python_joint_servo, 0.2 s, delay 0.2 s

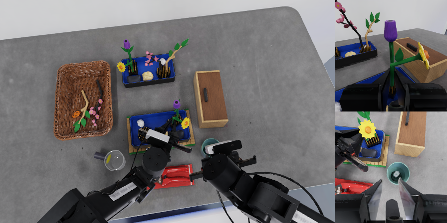R joints 46 69 48 -40 22 33, 244 -142 132, 58 6 -81, 11 -99 1, 28. L joints -49 118 48 57 -20 -4, 376 -48 86, 85 -47 -22, -48 -87 0, 7. Camera 161 0 743, 36 -5 -93, -13 -99 0
right.servo_j([0.798, 1.210, 0.838, -0.699, 0.383, 0.578])
right.gripper.move(0.028)
left.servo_j([-0.863, 2.060, 0.842, 1.000, -0.347, -0.063])
left.gripper.move(0.007)

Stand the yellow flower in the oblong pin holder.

right.gripper.move(0.030)
left.servo_j([-0.860, 2.109, 0.837, 1.047, -0.340, -0.058])
left.gripper.move(0.000)
